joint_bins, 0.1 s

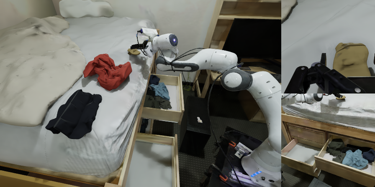R joints -26 57 33 -47 -49 164 -141, 961 -160 48, 91 -15 -39, -27 -92 -27, 82. Camera 340 667 484, 43 -62 -65, -82 -57 0

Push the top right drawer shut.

121 109 130 106 132 127 143 237
